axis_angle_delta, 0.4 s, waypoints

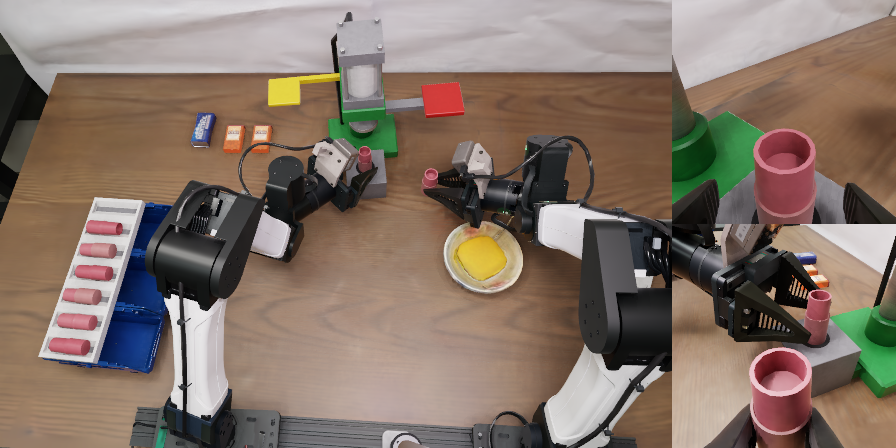R 407 -90 123, 32 90 -29, 94 -33 0, 25. L 476 39 85, 70 -69 -20, -70 -71 -1, 58. Camera -6 -4 856, 41 10 -90, 6 -100 -8

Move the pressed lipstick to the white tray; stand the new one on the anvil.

right position: 0.0 0.0 0.0; rotation: -0.84 0.52 0.14 0.4; gripper: 1.9
left position: 0.0 0.0 0.0; rotation: -0.73 0.58 -0.36 0.8; gripper: 1.8
